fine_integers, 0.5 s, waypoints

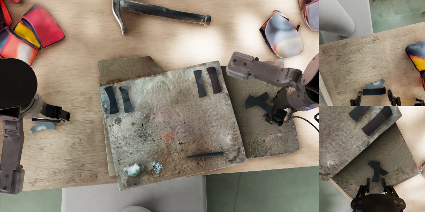R 301 -302 38, 2 3 -100, 89 -46 0, 31. L 292 187 21, 1 0 -100, 11 99 0, 70. Camera 151 -7 857, 19 -6 -98, -2 -100 6
30089,-30200,3818,-26674,-16220,-540,3088,29193,18676,2057,1751,31300,45,6974

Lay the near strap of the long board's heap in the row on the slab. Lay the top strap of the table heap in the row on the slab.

30073,-30221,2753,-26658,-16234,-487,2787,29074,18588,983,1791,31327,42,6928
